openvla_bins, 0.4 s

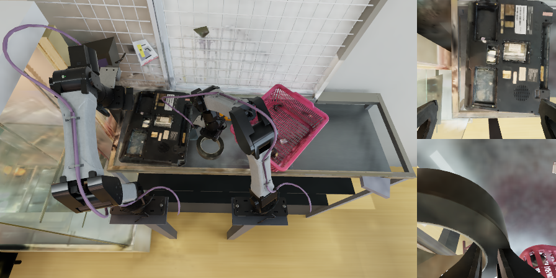R 29 -4 960, 15 56 81, 52 -75 42, 11. L -296 -120 732, 1 1 100, 100 2 -1, 90. Camera 896, 2 -47 -88

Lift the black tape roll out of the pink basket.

127 132 135 128 128 128 0 128 128 128 128 128 128 255
